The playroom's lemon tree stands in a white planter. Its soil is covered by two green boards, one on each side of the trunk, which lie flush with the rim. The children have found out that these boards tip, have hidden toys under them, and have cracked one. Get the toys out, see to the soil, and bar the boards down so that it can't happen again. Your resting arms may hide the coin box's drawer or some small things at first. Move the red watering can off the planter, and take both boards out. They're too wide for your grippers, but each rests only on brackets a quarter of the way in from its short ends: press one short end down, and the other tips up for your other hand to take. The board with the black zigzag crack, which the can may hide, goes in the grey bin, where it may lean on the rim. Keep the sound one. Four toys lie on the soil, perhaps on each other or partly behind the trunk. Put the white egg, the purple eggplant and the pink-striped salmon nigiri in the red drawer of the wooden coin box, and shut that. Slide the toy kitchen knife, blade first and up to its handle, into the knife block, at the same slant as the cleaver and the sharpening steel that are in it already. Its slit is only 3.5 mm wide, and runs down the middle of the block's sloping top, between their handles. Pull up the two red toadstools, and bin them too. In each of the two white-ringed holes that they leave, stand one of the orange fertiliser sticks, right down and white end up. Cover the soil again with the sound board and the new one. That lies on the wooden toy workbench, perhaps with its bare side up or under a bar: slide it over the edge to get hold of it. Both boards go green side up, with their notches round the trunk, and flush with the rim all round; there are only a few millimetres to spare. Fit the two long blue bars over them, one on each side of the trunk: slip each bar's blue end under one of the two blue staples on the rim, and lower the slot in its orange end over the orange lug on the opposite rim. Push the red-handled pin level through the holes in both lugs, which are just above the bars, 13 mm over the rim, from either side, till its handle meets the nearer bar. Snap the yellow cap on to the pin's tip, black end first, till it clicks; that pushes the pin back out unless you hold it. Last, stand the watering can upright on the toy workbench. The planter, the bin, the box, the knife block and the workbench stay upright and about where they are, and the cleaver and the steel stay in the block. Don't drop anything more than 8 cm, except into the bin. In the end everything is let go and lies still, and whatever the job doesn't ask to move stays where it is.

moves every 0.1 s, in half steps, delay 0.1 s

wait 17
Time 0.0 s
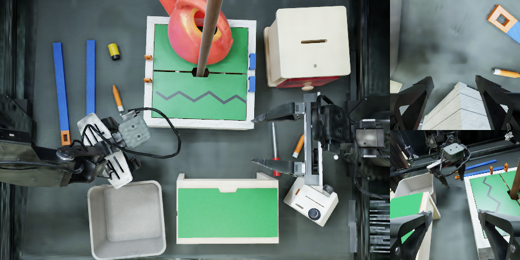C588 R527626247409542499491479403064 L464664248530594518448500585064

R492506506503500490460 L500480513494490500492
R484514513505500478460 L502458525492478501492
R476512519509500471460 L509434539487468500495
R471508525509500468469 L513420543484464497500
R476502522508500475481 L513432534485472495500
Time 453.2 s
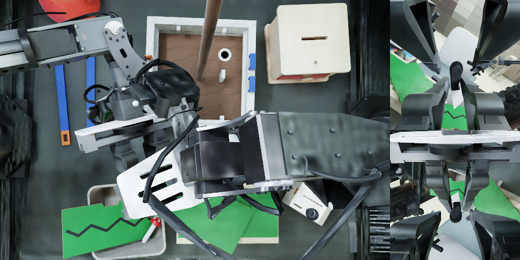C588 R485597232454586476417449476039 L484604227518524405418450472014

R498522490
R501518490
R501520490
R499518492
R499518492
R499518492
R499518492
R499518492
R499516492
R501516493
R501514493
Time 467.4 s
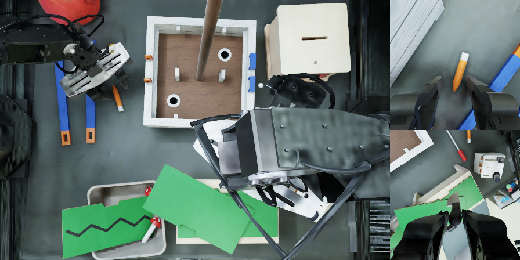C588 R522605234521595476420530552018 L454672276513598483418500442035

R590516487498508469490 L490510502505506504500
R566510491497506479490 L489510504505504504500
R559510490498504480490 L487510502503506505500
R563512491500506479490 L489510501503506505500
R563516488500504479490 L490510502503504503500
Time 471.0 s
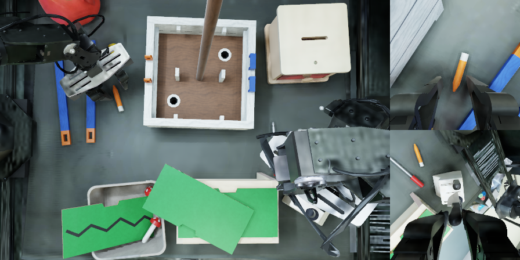C588 R550616228544585471436552556018 L454672276513598482418500443035

L489510504505506504500
L487510502503506505500
R501502498 L489508504503506503500
R503506497 L490510502503506503500
R503508497 L489510504505504504500
R501510496 L487510502503504505500
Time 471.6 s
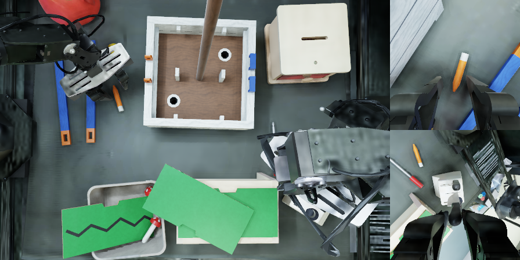C588 R550617228544585471436552556018 L454672276513598482418500443035

R503508497 L487510502503506505500
R501504498 L490510502505506504500
R501502498 L492510503503504503500
R500502500 L492508503503504503500
L489510504505506504500
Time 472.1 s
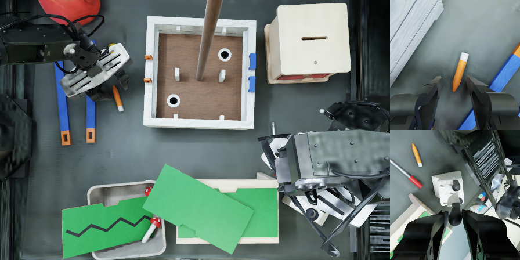C588 R551618227544585471436552556018 L454672276513598482418500443035

L489510504505506504500
L489510504505506504500
L489510504505506504500
L490510502503504503500
L490508502503504503500
L487510502503506505500
L487510502503506505500
L490510502505506504500
L490510505505506504500
L490510502503506503500
L490508502503504503500
L490510502505504504500
L489510504505504504500
R498502499 L489510504505506504500
L489510501502506504500
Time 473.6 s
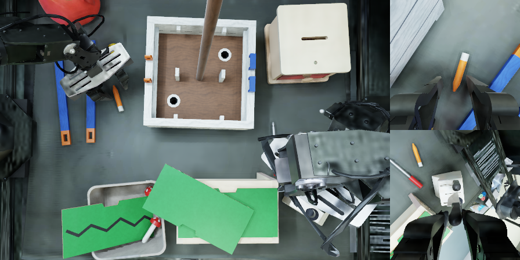C588 R550618227544585471436552556018 L454672276513598483418500443035

L487508502502506504500
L490510502505506504500
L490510505505504504500
L489510504505504504500
L490510502503504503500
L489510504503504503500
L489510504505506504500
L487510502503506505500
L487510502503504505500
L490510502505506504500
L490510505505504504500
L489508504503506503500
L489508504503506503500
L487510502503506505500
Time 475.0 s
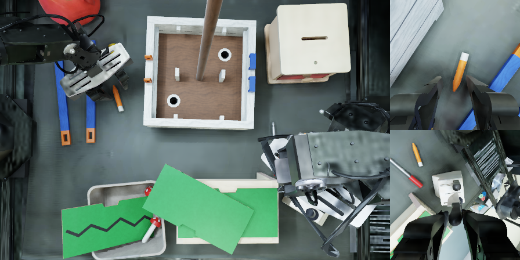C588 R550618227544585471436552556018 L454672276513598483418500443035

L487510502503504505500
L490510505503504503500
L492510503503504503500
R501502498 L489510504505504504500
R503504497 L489510504505504504500
R504506498 L489510504505506504500
R503508497 L487510502503506505500
R503506497 L487510502503506505500
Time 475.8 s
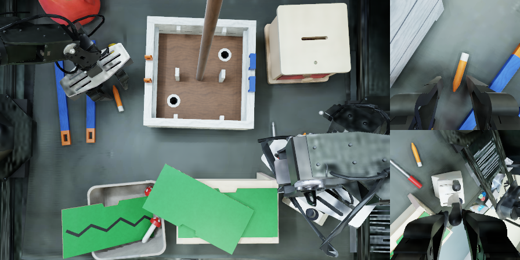C588 R551619227544585471436552556018 L454672276513598483418500443035

R503508497 L490510502503504503500
R505510497 L492508503503504503500
R507512495 L490510502505504504500
R507514495 L489510504505504504500
R508516497 L489510504505506504500
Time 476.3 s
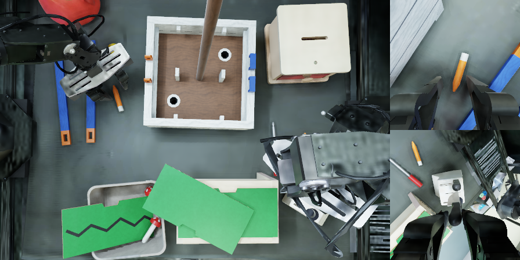C588 R551619226542586471435551556018 L454672276513598482418500443035

R508516497 L489508501502506504500
R508516497 L487508502502506504500
R508514497 L490510502505506504500
R508514497 L490510505505504504500
R508514497 L490510505505504504500
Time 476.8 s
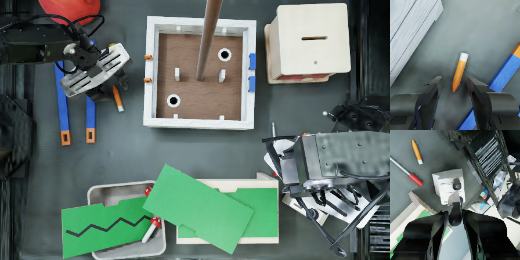C588 R551619226541586470435550556018 L454672276512598482418500443035

R508514497 L490510505503504503500
R508514497 L490510505503506503500
R508514497 L490510502505506504500
R508514497 L489510504505504504500
R508514497 L490510502505504504500
R508514497 L490510502505504504500
R508514497 L487508502502506504500
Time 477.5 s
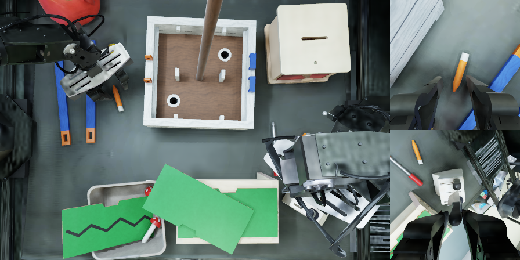C588 R551619226541586470435550556018 L454672276513598483418500442035

R508514497 L487508502502506504500
R504508498 L487510502503506505500
R502502501 L490510505505504504500
R497496503 L492510503503504503500
R496494505 L490510505503504503500
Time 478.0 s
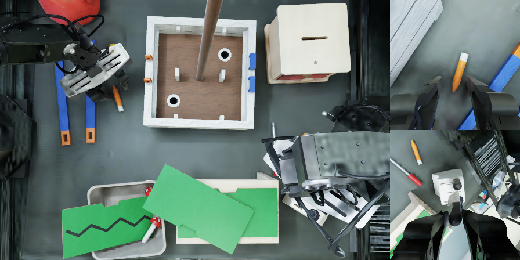C588 R551619226542586470435552556018 L454672276512598482418500443035

R495492506 L489510504505506504500
R493488508 L489510504505506504500
R493488508 L489510504505506504500
R491488508 L490510505505504504500
R492492506 L490510505505504504500
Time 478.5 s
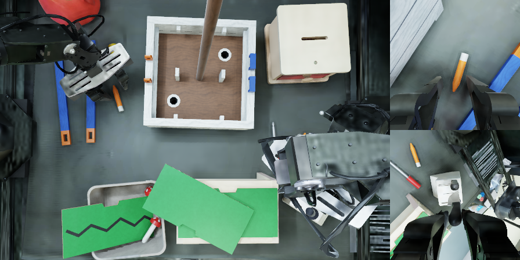C588 R551618227545584471436553555018 L454672276513598482418500443035

R493496505 L490510502503506503500
R496498505 L490508502503504503500
R496500502 L489510504505504504500
R497502503 L489510504503504505500
R500502503 L489510504505506504500
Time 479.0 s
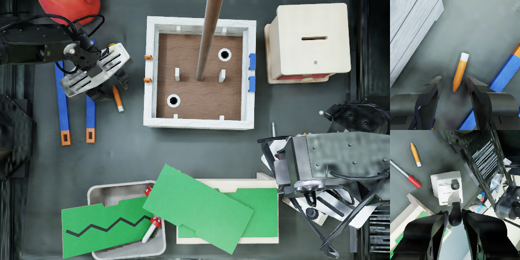C588 R551618227545585471436553556018 L454672276513598482418500443035

L489510504503506503500
L489510504503506503500
R500498503 L490510502505504504500
R500498503 L487510502503504505500
R499498504 L487510502503504505500
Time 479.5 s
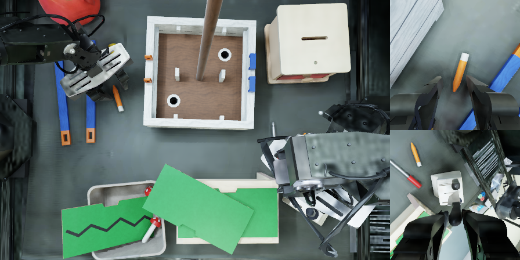C588 R551619227545585471436553556018 L454672276513598483418501443035

R500496503 L489510504503506505500
R499496504 L489510504503504503500
R500496503 L492508503503504503500
R500496503 L490510502505506504500
R500496503 L489510504505506504500
R500496503 L489510504503504503500
R500496503 L489510504503504503500
L489510504505506504500
L487510502503506505500
R500502500 L487510502503506505500
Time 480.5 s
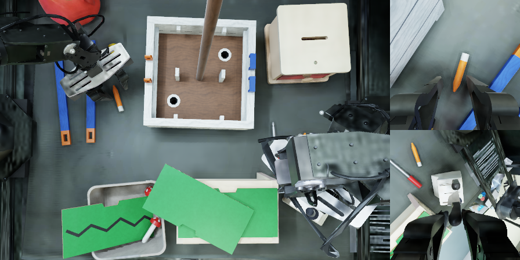C588 R551619227544585471436552556018 L454672276513598482418500443035

R503504500 L489510504503504505500
R504508498 L489510504505506504500
R504508498 L490510505503504503500
R504508498 L492508503503504503500
R504512498 L490510502505506504500
R505514497 L489510504505506504500
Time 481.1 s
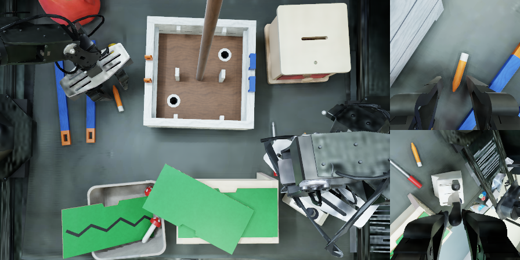C588 R551619227543585471435552556018 L454672276513598482418500443035

R505516497 L489510504503504503500
R504516498 L489510504503506503500
R504516498 L489510504505506504500
R503514497 L487510502503504505500
R503516497 L489510504505504504500
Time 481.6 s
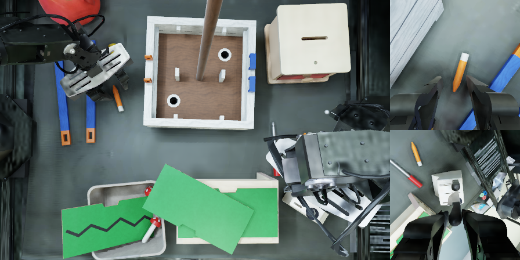C588 R552619227542586471435551557018 L454672276513598483418500443035

R503516497 L490510502505506504500
R504516498 L489510504503506505500
R504516498 L487508502502504504500
R503514497 L490508502503504503500
R503514497 L490510505505504504500
R503514497 L489510504505504504500
R503514497 L489510504505506504500
R503514497 L489510504503506503500
R503514497 L489510504503506503500
R500508500 L490510502503504505500
R497502503 L489510504503504505500
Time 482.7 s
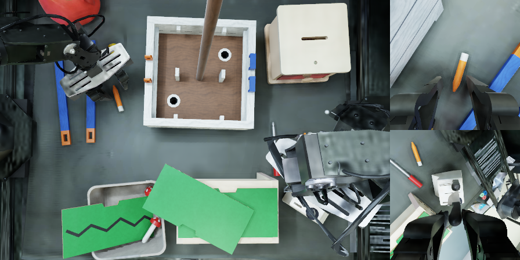C588 R552619227542586471435551557018 L454672276513598482418500443035

R495498503 L490510502505504504500
R492496503 L490510502503506503500
R490494505 L489510504503506503500
R489492504 L489510504505504504500
R490494502 L489510504503504505500
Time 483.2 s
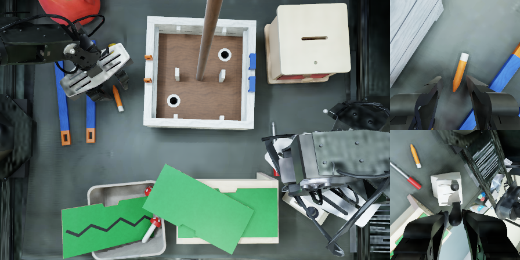C588 R552618227544585471436552556018 L454672276513598482418500443035

R490496502 L487510502503504505500
R492502501 L489510504505506504500
R493504499 L489510504505506504500
R494506500 L489510504503506503500
R496508499 L489508504503506503500
R497508500 L490510502505504504500
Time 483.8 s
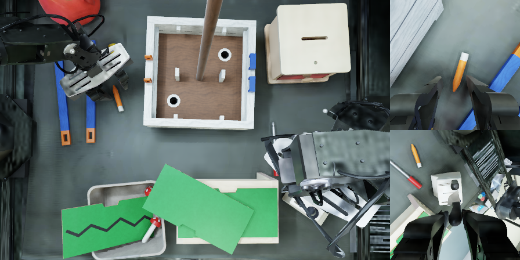C588 R551618227544585471435552556018 L454672276513598482418500443035

R497506500 L489510504503504505500
R500506500 L489510504505504504500
R500506500 L489510504505506504500
R500506500 L489508504503504503500
R497504500 L489510504502504504500
R497504500 L487510502503504505500
R497504500 L489510504505506504500
R500504500 L489510504505506504500
R497504500 L489510504503504503500
L489510504503504503500
L487510502503506505500
L487510502503506505500
L490510502505506504500
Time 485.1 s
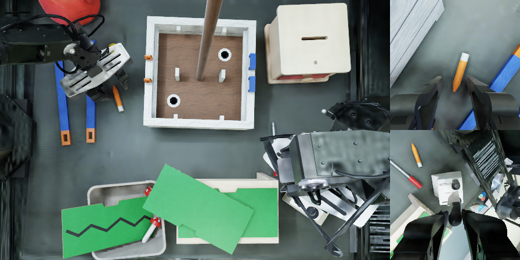C588 R551618227544585471436552556018 L454672276513598482418500443035

L490510505503504503500
R501504498 L490510505503504503500
R504506498 L489510504505504504500
R505508497 L489510504505506504500
R507508498 L489510504505506504500
R507508498 L490510502505506504500
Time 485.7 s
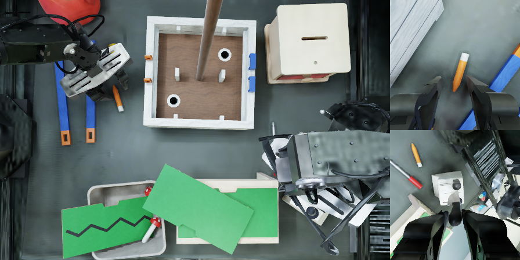C588 R551619227544585471436552556018 L454672276513598482418500443035

R508510497 L489508504503504503500
R510514495 L489508504503504503500
R510516495 L487510502503504505500
R510516495 L487510502505506504500
R508516497 L489510504503506505500
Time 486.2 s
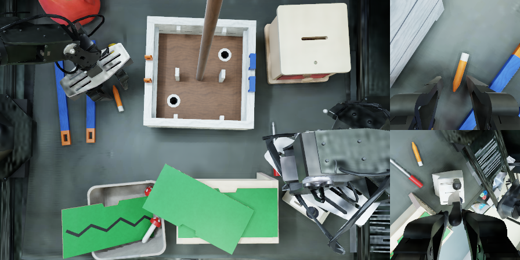C588 R551619227542586470435551557018 L454672276513598482418500443035

R508514497 L489510504502504504500
R510514495 L490510505503504503500
R510514495 L490510505505504504500
R510516495 L489510504505506504500
R510514495 L490510502505506504500
R510514495 L489510504505506504500
R510514495 L489510504503506503500
R510514495 L489510504503506503500
R508514497 L490510502503504505500
R510514495 L489510504503504505500
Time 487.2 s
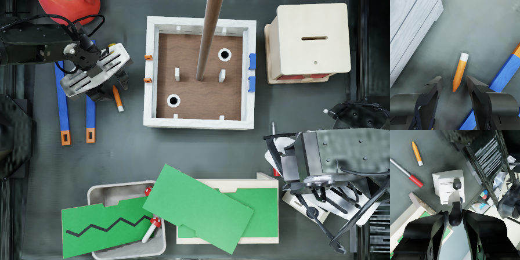C588 R551619227541586470435551557018 L454672276513598482418500443035

R510514495 L489510504505504504500
R510514495 L490510505503504503500
R510514498 L489510504503506503500
R506506500 L490510502505506504500
R503500503 L489510504505504504500
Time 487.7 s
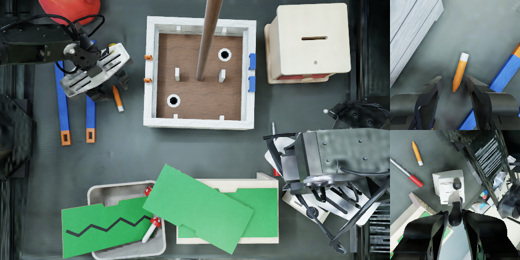C588 R551619227541586470435551557018 L454672276513598482418500443035

R500494503 L489510504503504505500
R499490504 L489510504505504504500
R495488503 L489510504503504503500
R492488501 L489510504502506504500
R490488497 L487510502503506505500
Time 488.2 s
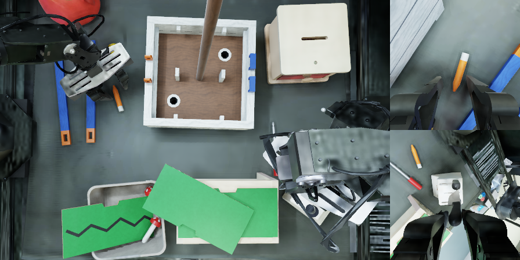C588 R551619228545585471436553556018 L454672276513598483418500443035

R490490494 L489510504505506504500
R492494493 L490510505505504504500
R495496493 L490510505503504503500
R498498493 L490510502503504503500
R498500493 L490510502505504504500
R501500493 L489510504505504504500
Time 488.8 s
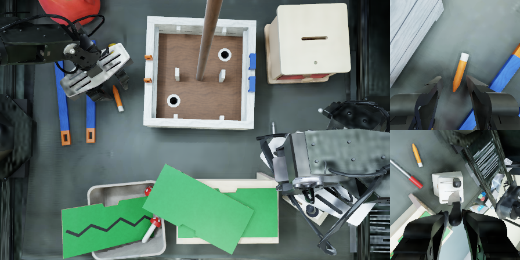C588 R550618227544585471436552556018 L454672276513598482418500443035

R501502493 L487510502503504505500
R502502494 L489510501503506505500
R504500495 L489510504505506504500
R504498495 L490508502503506503500
R504498495 L490508502503506503500
R504498495 L489510504505504504500
R504498495 L489510504505504504500
R504498495 L489510504505506504500
R504500495 L487510502502506504500
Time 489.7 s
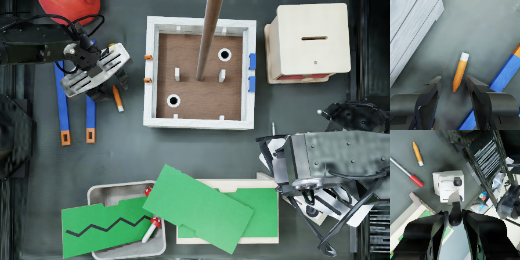C588 R550619227544585471436552556018 L454672276513598483418500443035

R503500497 L487508502502506504500
L490510502505504504500
L490510505505504504500
L489510504505504504500
L490510502503506503500
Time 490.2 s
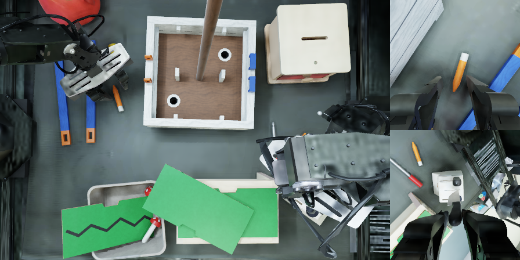C588 R550619227544585471436552556018 L454672276513598482418500443035

L489510504502506504500
R503502500 L489510504505504504500
R504504498 L489510504505504504500
R504506498 L487510502503506505500
R504506498 L489510504505506504500
R505508497 L490510502503506503500
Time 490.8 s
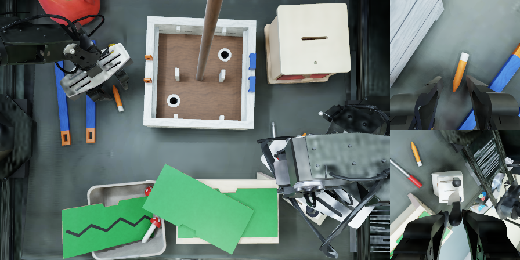C588 R551619226544585471436552556018 L454672276513598482418500443035

R505510497 L490508502503504503500
R507514495 L489510504503504505500
R507518495 L487510502503504505500
R507516495 L490510502505506504500
R505516497 L490510505503506503500
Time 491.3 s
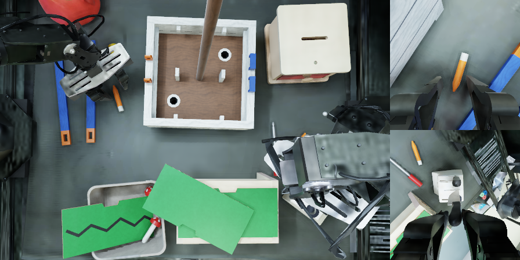C588 R551619226542586471435551556018 L454672276513598482418500443035

R505516497 L490510505503504503500
R505516497 L490510502505504504500
R505516497 L489510504505504504500
R505516497 L489510504505504504500
R505516497 L487510502503506505500
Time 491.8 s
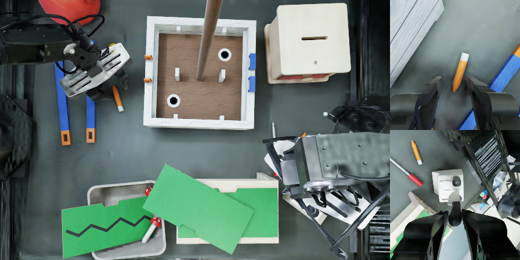C588 R551619226541586470435551557018 L454672276513598483418500443035

R505516497 L487510502503506505500
R505516497 L489508504503506503500
R505516497 L492508503503504503500
R504516498 L490510505505504504500
R505516497 L489510504505504504500
R505516497 L489510504505504504500
R502508501 L489508504503504503500
R497500503 L487510502502506504500
R495496503 L487510502503506505500
R492494506 L489510504505504504500
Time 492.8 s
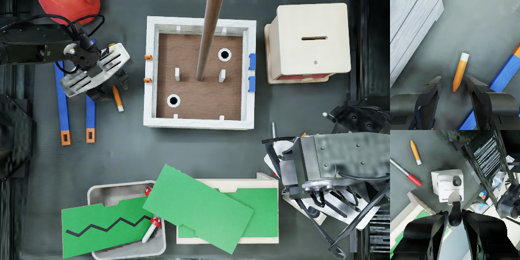C588 R551619226543585470435552556018 L454672276513598482418500443035

R489492507 L490510502505504504500
R488490505 L490510502503504503500
R487492502 L489510504502506504500
R489496501 L487510502503506505500
R490500499 L489510504505504504500
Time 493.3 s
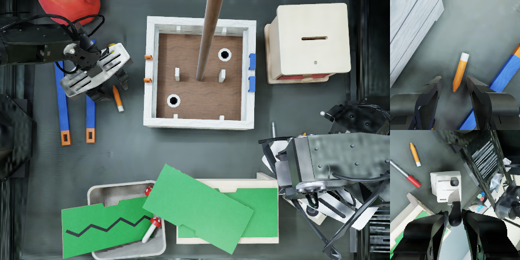C588 R551618226545585471436553556018 L454672276513598482418500443035

R493502499 L490510505505504504500
R494506500 L489510504505504504500
R496506499 L489510504503504503500
R498504499 L489510504502506504500
L489510501503506505500
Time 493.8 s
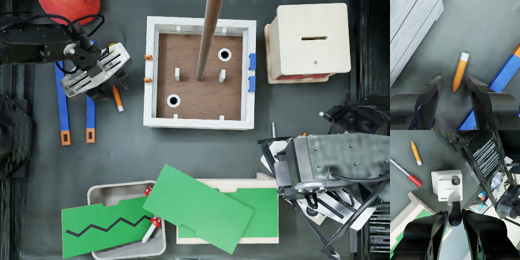C588 R550618226544585471436552556018 L454672276513598483418500443035

L489510504505506504500
L490510505505504504500
L490510502503504503500
L489510504503504503500
L489510504505504504500
L487510502503506505500
